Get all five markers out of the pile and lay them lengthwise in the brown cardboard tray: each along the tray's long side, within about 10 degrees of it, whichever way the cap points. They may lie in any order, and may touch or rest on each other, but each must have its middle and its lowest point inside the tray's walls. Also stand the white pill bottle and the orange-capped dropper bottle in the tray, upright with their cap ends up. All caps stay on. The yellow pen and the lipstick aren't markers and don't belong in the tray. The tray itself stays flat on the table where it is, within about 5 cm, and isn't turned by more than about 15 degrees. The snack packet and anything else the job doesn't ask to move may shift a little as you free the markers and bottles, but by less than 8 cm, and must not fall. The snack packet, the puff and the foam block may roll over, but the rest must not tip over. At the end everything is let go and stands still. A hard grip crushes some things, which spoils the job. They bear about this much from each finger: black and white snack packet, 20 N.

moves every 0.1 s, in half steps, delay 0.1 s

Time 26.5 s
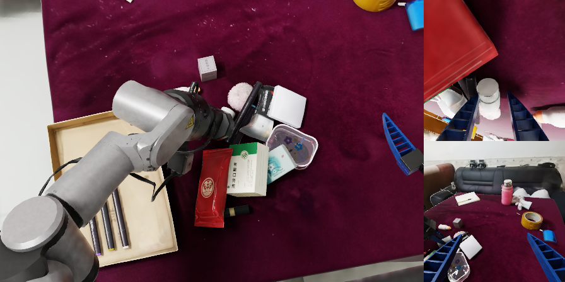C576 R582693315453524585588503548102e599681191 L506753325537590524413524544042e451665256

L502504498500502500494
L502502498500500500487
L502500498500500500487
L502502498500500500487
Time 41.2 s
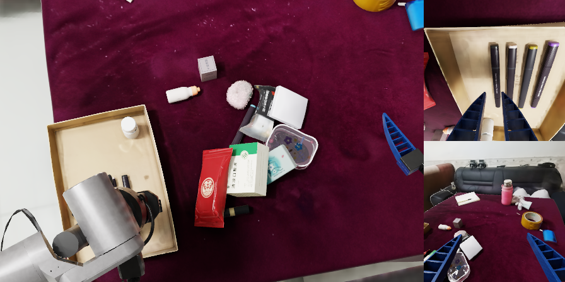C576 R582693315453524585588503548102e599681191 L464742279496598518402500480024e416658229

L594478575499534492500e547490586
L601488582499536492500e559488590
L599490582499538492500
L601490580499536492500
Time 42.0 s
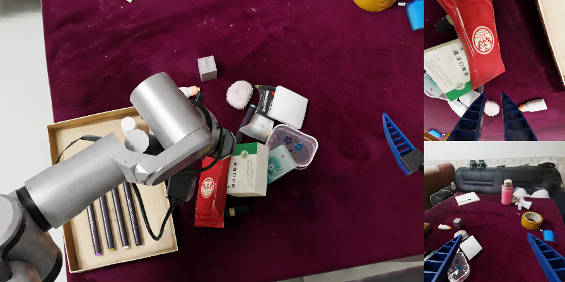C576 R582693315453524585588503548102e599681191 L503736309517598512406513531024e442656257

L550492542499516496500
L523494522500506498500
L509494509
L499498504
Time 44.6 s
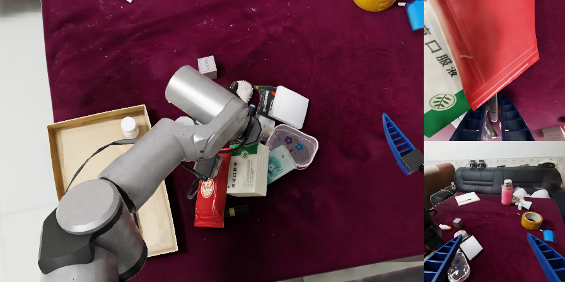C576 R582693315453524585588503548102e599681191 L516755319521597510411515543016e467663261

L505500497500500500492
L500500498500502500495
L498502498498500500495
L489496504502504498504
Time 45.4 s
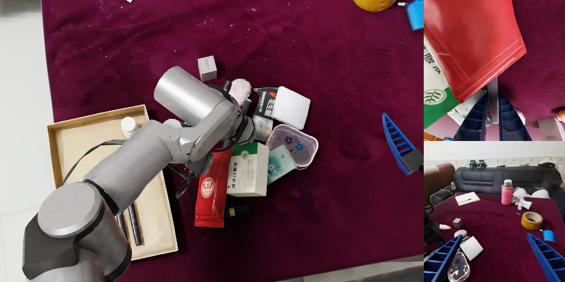C576 R582693315453524585588503548102e599681191 L514752321526595517413515547014e461663260

L512470530516500490500
L520456543509500495500
L519446549
L517444535
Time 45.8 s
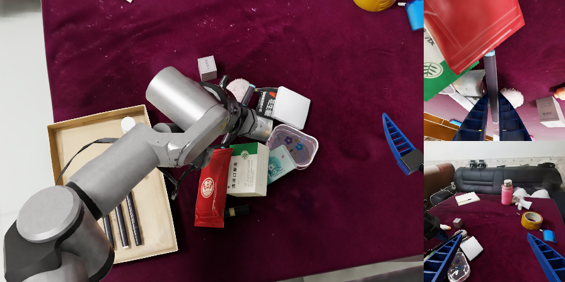C576 R582693315453524585588503548102e599681191 L516745328530592525414515549014e456662259

L508448515
L501470504
L501486504
L502498500
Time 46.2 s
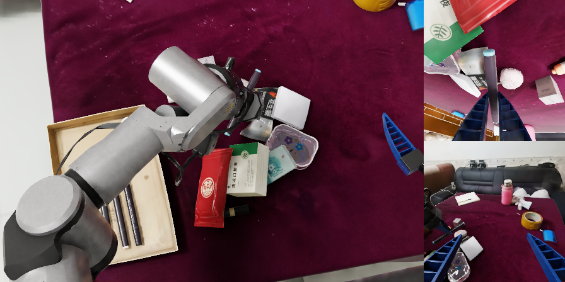C576 R582693315453524585588503548102e599681191 L518737331531592525414515549014e457658262

hold
hold
L479500481498490502500
L456500459495482503500
L428508430493474507500
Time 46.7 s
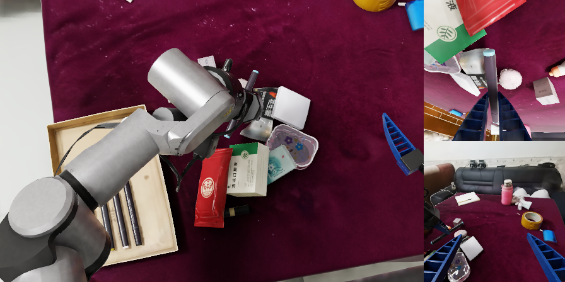C576 R582693315453524585588503548102e599681191 L515737329529592526412515544014e453658260

L416508414491468509500
L411508405490466511500
L411506407490466511500
L411508405490466511500
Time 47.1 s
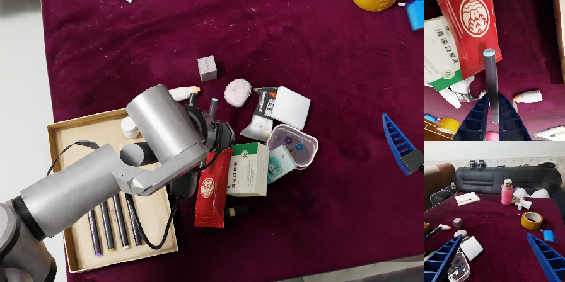C576 R582693315453524585588503548102e599681191 L498737312516595526403511519014e437659252

L409508407490466511500e438502442
L411508405489466508500
L411506409491464509500
L419518419491468509500
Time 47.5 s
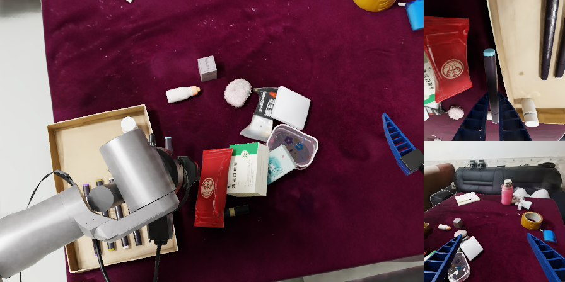C576 R582693315453524585588503548102e599681191 L479739293503598521400505492014e425658241

L429530424491470507500
L458548455495484505500e485498478
L487562482e504508499
L498548498
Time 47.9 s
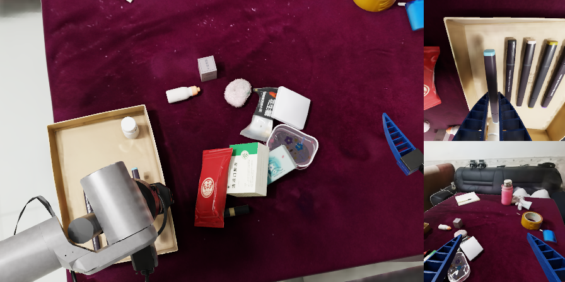C576 R582693315453524585588503548102e599681191 L467748281495598517403500476014e419658233

L500530498
L500516498500500500514
L503510496500500500510
L502504498500500498505
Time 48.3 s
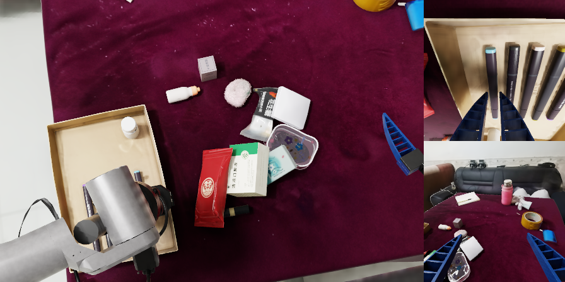C576 R582693315453524585588503548102e599681191 L467751281495598517403499476021e420660234

L502504498e499492506
L498502498e499492506
hold
hold
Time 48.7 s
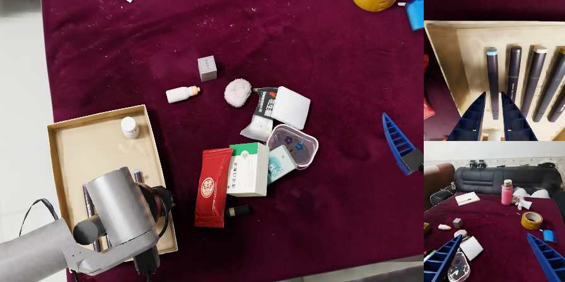C576 R582693315453524585588503548102e599681191 L467752281496598517403500476024e420659234

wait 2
L500472500
L500444500
L508430526503484496513
L515432545505466493513
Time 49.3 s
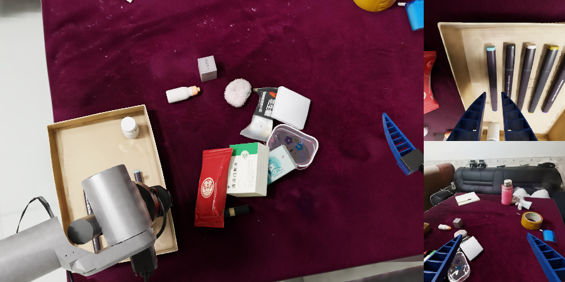C576 R582693315453524585588503548102e599681191 L467745281496599516404500473027e419656235

L524456568510450487507
L528480581512440486500e528502539
L526492583510436485500e536504542
L528492583510438485500
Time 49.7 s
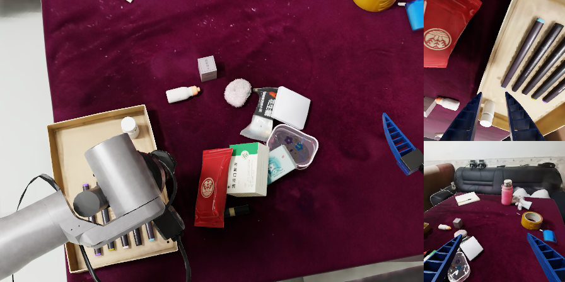C576 R582693315453524585588503548102e599681191 L471738294497598521422511438036e423656241

L528494583511436483500
L528492583513436484500
L526492583510436485500e552506542
L528492581510436485500e558498545
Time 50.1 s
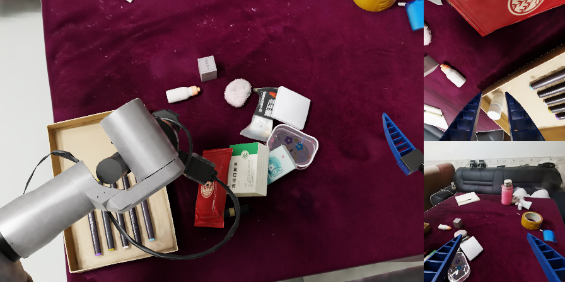C576 R582693315453524585588503548102e599681191 L476737311496596527462524411036e432660248

L527490585512436486500
L530492581510438485500
L526492571508448487500
L520492556508456489500
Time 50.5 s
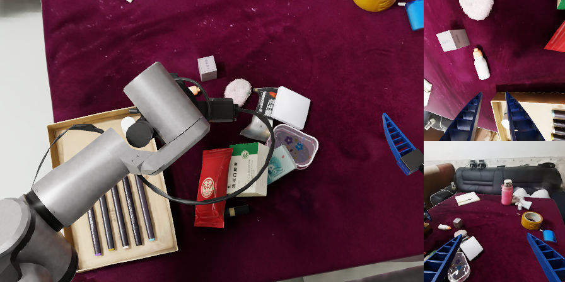C576 R582693315453524585588503548102e599681191 L481736327493595531508532406036e445660256

L512494530505476495500
L506496511e507488509
L501498504e497488506
L497498504
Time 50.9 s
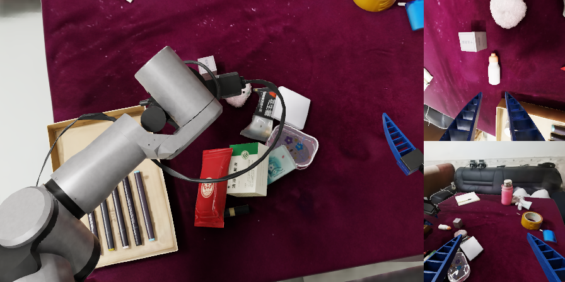C576 R582693315453524585588503548102e599681191 L484735333491594533523534409036e451660259

hold
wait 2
L497526508
L496552516
L494568515
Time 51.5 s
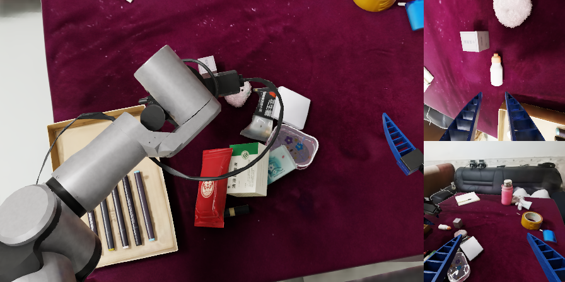C576 R582693315453524585588503548102e599681191 L483738335491594533523535409036e453660259

L493570517
L494556513
L497542510
L499528508
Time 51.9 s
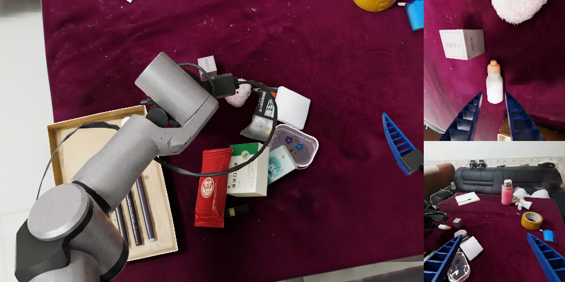C576 R582693315453524585588503548102e599681191 L482750338491594533523534409036e461663260

L501520506
L501512504
L502506502
L502500502500500498494
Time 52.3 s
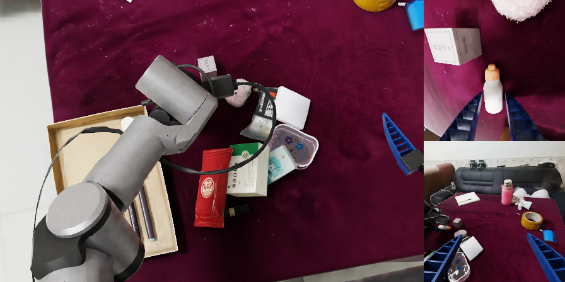C576 R582693315453524585588503548102e599681191 L481754339491594533523534409036e465663260

L502500498500500498494
L502500498500500500487
L500502498500500500487
L502502498500500500487
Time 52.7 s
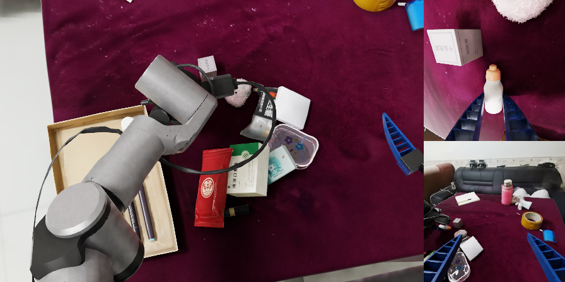C576 R582693315453524585588503548102e599681191 L482754340491594533523534409026e465663260

L502500498500500500494
L500500498498500500494
L500484500498500500494
L500464500500500500504
